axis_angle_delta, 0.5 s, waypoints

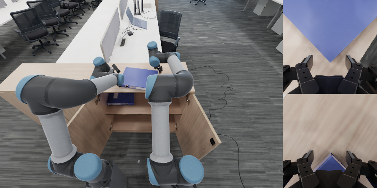R 824 -142 451, 15 -22 -96, -83 -55 0, 65. L 653 210 449, 20 -28 -94, -83 -56 -1, 64. Camera -126 -38 1229, 64 4 -76, 3 -100 -3

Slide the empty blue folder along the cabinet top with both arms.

right position: -2.0 1.4 -1.5; rotation: 0.32 0.35 0.88 3.1; gripper: 6.5
left position: -2.0 -1.6 -1.0; rotation: -0.62 -0.27 0.74 3.2
